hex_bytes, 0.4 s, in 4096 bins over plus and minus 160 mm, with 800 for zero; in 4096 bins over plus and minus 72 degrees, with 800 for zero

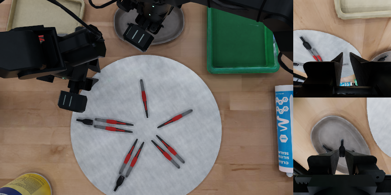R 10 661 206, -5 100 3, -53 -1 -85, 13. L -133 656 67, 30 95 -8, 22 1 98, 17. Camera 704, -1 100 2, 100 1 0

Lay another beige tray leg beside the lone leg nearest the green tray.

7F57FD7F6800800800FFFC42B2D6667867EC6B3CC6
